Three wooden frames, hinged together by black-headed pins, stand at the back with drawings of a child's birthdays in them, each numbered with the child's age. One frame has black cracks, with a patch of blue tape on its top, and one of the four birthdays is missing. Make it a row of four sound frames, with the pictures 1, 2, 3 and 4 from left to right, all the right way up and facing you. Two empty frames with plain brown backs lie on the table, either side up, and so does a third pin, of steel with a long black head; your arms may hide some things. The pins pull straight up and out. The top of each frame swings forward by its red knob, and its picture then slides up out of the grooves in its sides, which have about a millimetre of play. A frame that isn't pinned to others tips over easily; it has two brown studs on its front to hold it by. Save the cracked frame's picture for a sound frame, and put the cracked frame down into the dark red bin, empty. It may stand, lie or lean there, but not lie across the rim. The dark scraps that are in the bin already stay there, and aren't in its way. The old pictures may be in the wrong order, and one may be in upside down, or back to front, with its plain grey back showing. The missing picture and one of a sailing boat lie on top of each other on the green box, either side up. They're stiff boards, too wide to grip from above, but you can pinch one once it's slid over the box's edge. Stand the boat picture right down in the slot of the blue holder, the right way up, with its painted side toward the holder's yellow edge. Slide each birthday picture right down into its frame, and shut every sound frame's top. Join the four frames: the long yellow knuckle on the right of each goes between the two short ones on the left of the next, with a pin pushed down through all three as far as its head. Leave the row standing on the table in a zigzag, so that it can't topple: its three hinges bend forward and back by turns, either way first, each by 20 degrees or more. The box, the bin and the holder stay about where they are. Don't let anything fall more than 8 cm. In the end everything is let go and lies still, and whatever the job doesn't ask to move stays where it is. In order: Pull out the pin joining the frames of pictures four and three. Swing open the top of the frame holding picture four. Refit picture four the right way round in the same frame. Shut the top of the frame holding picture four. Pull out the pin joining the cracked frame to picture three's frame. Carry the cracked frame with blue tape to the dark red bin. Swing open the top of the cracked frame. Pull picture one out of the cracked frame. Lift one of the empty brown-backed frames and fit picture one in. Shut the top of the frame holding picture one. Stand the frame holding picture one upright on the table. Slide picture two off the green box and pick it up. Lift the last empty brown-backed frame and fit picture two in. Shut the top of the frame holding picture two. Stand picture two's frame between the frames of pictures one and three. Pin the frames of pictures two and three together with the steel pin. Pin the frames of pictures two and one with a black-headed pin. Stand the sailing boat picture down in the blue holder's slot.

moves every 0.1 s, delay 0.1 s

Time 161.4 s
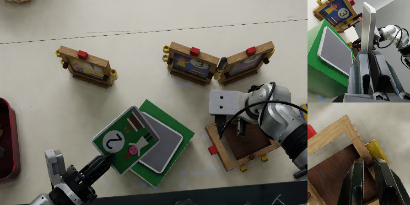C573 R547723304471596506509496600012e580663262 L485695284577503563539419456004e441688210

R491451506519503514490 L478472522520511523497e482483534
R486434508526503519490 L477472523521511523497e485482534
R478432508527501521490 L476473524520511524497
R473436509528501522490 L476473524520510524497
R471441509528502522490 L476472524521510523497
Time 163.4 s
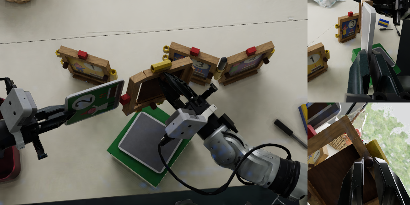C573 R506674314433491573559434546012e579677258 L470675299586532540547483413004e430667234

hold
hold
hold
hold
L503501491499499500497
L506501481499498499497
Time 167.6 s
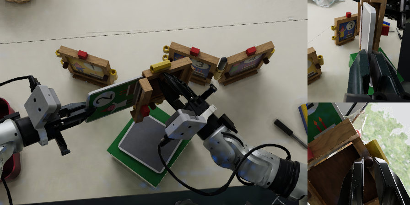C573 R506674314432490573559434546012e579678258 L479679301586531541548482414004e431670237

L505501498
L504501498
L504500498
L505501500
L506502502
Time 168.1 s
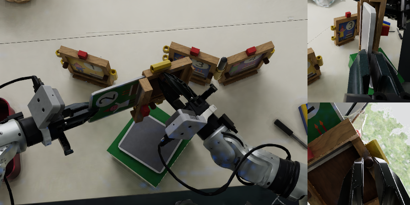C573 R506674314432490573559434546012e579678258 L480679302585532541548482414004e431671238

L507503503
L507504504
L505503503
L505503503
L506503503
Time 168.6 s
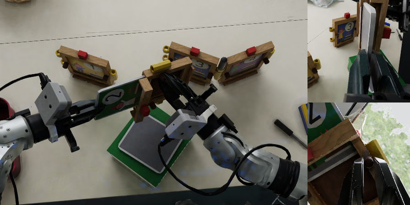C573 R506674314432490573559434546012e579678258 L483680303586531541547481414004e432672240

L508503503
L508503503
L508503502
L508503502
L508503502
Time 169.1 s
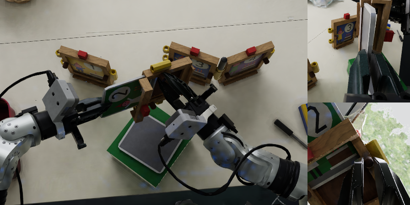C573 R506674314432490573559434546012e579678258 L486681304586531540547481414004e433673242

L508503503
L508503503
L508503502
L508503502
L508503502
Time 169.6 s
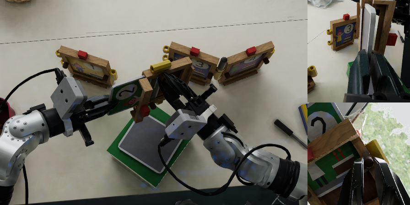C573 R506674314432490573559434546012e579678258 L489682306586531540547481414004e434675244

L509503503
L509503503
L508504502
L507503502
L508503503
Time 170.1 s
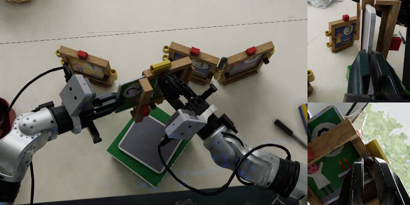C573 R506674314432490573559434546012e579678258 L492684307586531540547481414004e436676247

L509503503
L508503503
L508503503
L508503503
L508503502
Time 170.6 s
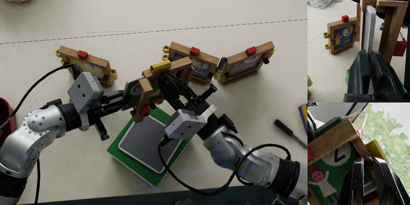C573 R506674314432490573559434546012e579678258 L496685309586531540547481414004e438678249

L508503502
L508503502
L509503503
L509503503
L508503502
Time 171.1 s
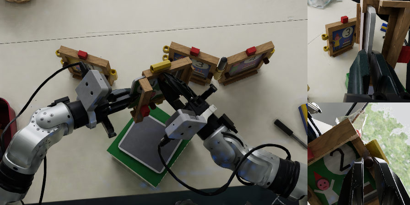C573 R506674314432490573559434546012e579678258 L499686311586531540547481414004e439679251

L505502501
R499499499 L503501500
R498498498 L502500499
R498498498 L502500499
R499499498 L502500499
R499499499 L502500499
R498499499 L502500499
R498499499
R498499499 L502500499500501500514
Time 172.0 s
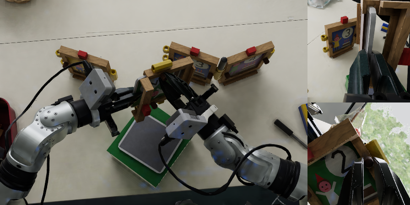C573 R506675314433491574559434546012e579678258 L499686311586532540547481414004e440679252

R498499499 L502500499500501500508
L501500499500501499505
R498499499
R499499499
hold
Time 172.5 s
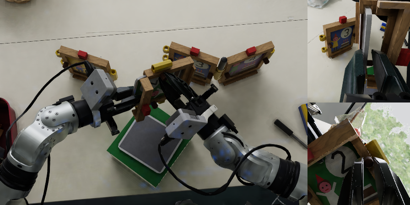C573 R506675314433490574560434546012e579678258 L500687311586532539547481414012e440679252

L491497498
L483494495
L477491492
R505503505500504499490 L477489490500499500500
R505503504500503499490 L485492493
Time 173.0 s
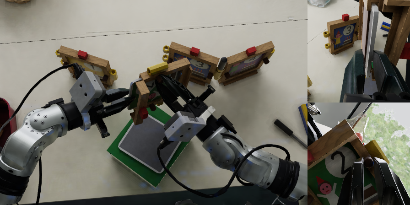C573 R505674313431489572559435547012e579677258 L493685309585532541548481415012e438679249

R504502503 L494494496
R518489514500503503490 L517493493505498488500
R532476526499505508490 L533491491509495479500
R541473526499509517490 L545486488513493471494
R540478519499511524490 L545481489516491471494
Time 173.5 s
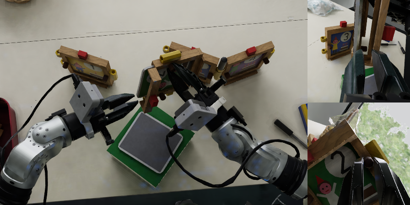C573 R512670319436487575564437544012e580677257 L499684307587516547549478416010e439685245

R532489506499512527490 L544484489516490472493
R526495499499513528490 L546486488515491473500
R519503490499513528490 L531491490511495483500
R515506486500512528490 L516498492506499494500
R512509483500512527490 L505503495
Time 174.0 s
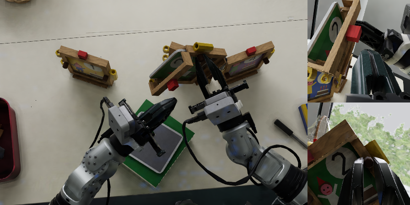C573 R525669321463470588592474529012e580684251 L516677305577473558553476418000e455703240

R510511481500512526490 L504502495
R505507486500508517490 L504502495
R501502492501503508490e493512493 L504502495
R498499496e497505496 L504501495
R498500497 L502500496
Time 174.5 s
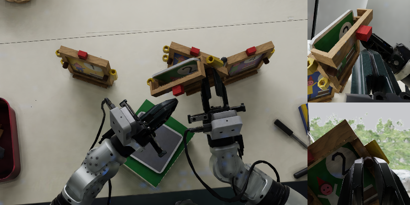C573 R529671317482464592598496518012e576692247 L516678304578473557552477418000e455703240

R498500498 L501500498
R498501498
R498501498
R498501499
hold
